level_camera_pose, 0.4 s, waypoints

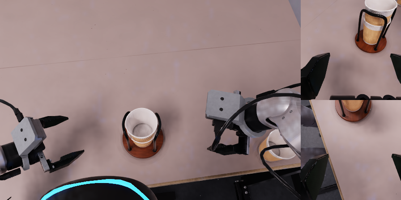R 132 529 164, -50 86 8, 19 2 98, 81. L -170 550 155, 78 43 45, 51 -2 -86, 81. Camera 678, 0 92 40, 100 0 0
R533632291450586508519502598081 L458637289578543545551498414081

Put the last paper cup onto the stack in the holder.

R575636287450584520540502592082 L458637289578543545551498414082
